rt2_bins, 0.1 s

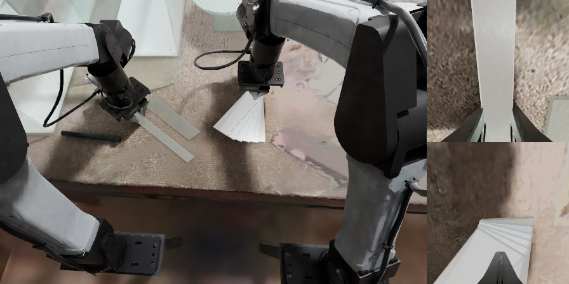R 392 -71 33, 1 0 -100, 1 -100 0, 0. L 325 237 14, 0 0 -100, 81 -59 -1, 21. Camera 46 4 525, 39 5 -92, 6 -100 -3

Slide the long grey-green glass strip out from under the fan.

0 128 128 128 128 128 128 255 128 128 128 128 128 128 255
